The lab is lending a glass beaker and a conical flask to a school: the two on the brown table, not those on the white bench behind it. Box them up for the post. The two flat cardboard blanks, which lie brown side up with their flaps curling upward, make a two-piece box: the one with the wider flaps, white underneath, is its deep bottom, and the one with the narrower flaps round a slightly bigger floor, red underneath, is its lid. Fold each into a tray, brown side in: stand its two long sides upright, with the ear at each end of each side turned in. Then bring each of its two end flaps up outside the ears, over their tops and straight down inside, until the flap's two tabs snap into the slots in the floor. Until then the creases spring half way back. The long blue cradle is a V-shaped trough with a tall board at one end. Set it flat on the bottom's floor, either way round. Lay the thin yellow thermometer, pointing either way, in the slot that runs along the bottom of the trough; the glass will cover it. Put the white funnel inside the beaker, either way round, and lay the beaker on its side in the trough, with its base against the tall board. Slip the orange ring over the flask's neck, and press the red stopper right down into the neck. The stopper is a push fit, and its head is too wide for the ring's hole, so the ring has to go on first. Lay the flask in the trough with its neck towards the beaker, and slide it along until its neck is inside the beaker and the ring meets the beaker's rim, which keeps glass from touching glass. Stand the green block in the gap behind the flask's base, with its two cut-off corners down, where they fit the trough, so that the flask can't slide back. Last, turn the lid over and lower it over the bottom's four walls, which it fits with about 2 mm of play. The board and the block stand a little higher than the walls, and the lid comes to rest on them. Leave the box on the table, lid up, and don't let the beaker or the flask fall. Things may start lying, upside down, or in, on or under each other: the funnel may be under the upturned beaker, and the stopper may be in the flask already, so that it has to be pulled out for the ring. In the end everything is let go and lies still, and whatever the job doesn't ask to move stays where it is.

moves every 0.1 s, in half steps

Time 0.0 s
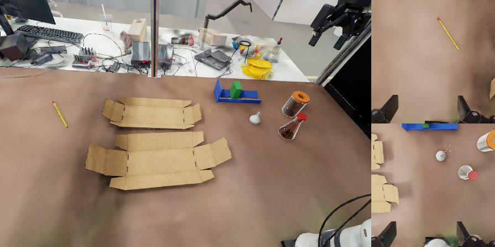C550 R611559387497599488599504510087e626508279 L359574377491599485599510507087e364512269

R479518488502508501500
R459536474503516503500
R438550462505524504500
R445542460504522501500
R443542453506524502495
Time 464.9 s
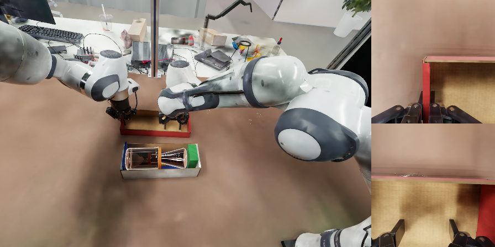C550 R503679391500600497600500507068e571556312 L444676391499600499600501505009e398547301

R491570521506502499500 L503498497
R491570521506502499500 L503498497
R491570521506502499500 L504498498
R491570521506502499500 L504498498
R491570521506502499500 L504498498
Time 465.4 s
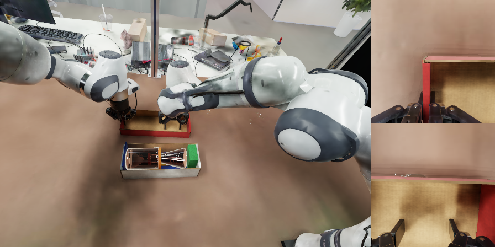C550 R503679391500600497600500507068e571556312 L444676391500600500600500505009e398547301

R491570521506502499500 L504498498
R491570521506502499500 L504498498
R491570521506502499500 L504498498
R491570521506502499500 L504498498
R492570522506502499500 L503498500
R492570522506502499500 L504498501
R491570521506502499500 L504500501
R491570521506502499500 L504500501
R492570522506502499500 L504500501
R492570522506502499500 L504500501
R491570521506502499500 L504500501
R491540521506502499500 L504500501
R492510522506502499500 L504500501
R492480519506502499500
R492476519506502499500
R493448518 L488504505
R497428516 L482506509
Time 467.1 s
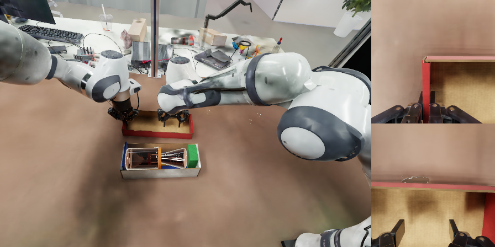C550 R502674392499600498600501507067e572554312 L447675390501600500600499504009e398546300

R501414514 L482506509
R505430512504502495500 L485506506
R530440514504504495500 L490506502
R554450516504504495500 L497506500
R570456516505504494500 L501506498
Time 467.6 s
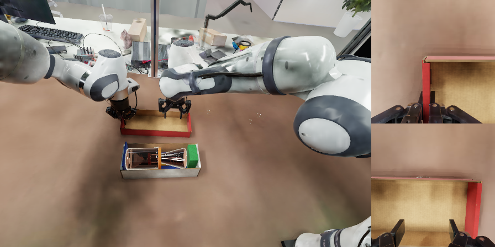C550 R503660393498600498600502507067e576546310 L445675391500600500600500505009e398546301

R587460515504502495500 L501506498
R596460512504502495500 L501506498
R602462512 L501504498
R580474509504500495500
R579474511505500497500
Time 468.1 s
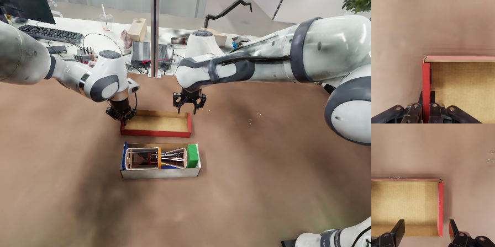C550 R518652395499600497600501505067e583536308 L444676391500600500600500505009e398547301

R581474512505498497500
R588472516507498498500
R574478517507500498500
R576472511507500501500 L502472501
R577470504507500501500 L502444501
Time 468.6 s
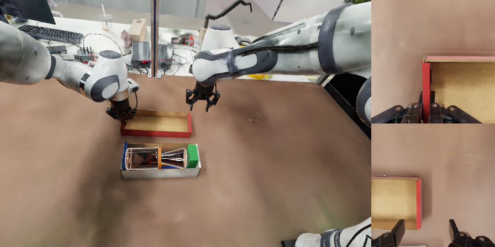C550 R531646395499600496600501506067e590529305 L445675391500600500600500505009e398546300

R572472500507500501500 L499430502
R560476493507500514500 L498406499
R546480489505500528500 L495392496
R530488489506500531500 L495404493
R525488476504502539500 L496402483
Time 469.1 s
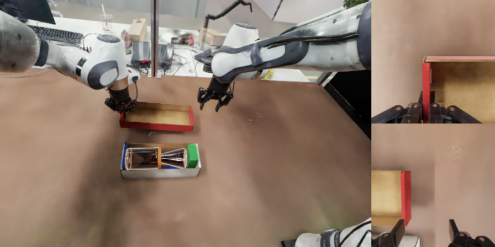C550 R540642392488599496599512507067e599521300 L446662392500600500600500505009e396541297

R518486468503502544500 L499404473
R513490475503502534500 L497428472
R515488476504502532500 L501432452
R512488476503504534500 L504436433
R509490476503504534500 L504440423499496502490
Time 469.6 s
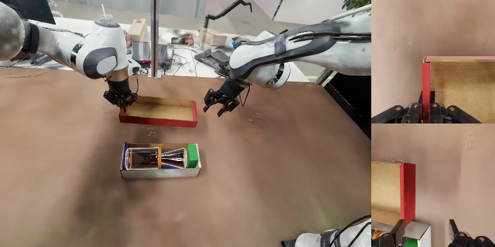C550 R542639384465593493593536507067e608516295 L448650388500600500600500503009e395534292

R515490479504504532500 L507440407500494500490
R518490481504504532500 L509444398500492500490
R517490480504504532500 L508448390500492500490
R517494488504506524500 L503460409500492500490
R517494488502506523505 L503460409503494500490
